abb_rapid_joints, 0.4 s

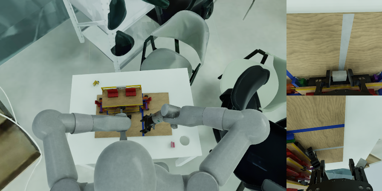R joints 98 46 -126 -110 -113 -26 -21, 337 -51 120, 0 52 -85, -99 9 5, 53. L joints -84 17 125 -94 35 8 -53, 432 60 23, 42 1 -91, 0 100 1, 39. Camera 18 -35 1278, 40 -2 -92, -7 -100 -1
T_ROB_R: MoveAbsJ [98.3,45.6,-126.1,-110.3,-112.5,-25.7,-21.3], vmax, fine, tool0;
T_ROB_R: g_MoveTo 53.3;
T_ROB_L: MoveAbsJ [-84.2,16.9,125.3,-94.1,35.1,7.6,-53.4], vmax, fine, tool0;
T_ROB_L: g_MoveTo 39.2;

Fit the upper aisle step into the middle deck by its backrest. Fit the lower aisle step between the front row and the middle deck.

T_ROB_R: MoveAbsJ [95.7,49.5,-124.1,-109.1,-101.1,-28.5,-17.9], vmax, fine, tool0;
T_ROB_R: g_MoveTo 54.1;
T_ROB_L: MoveAbsJ [-91.0,20.9,122.4,-105.1,32.2,8.6,-58.8], vmax, fine, tool0;
T_ROB_L: g_MoveTo 23.3;
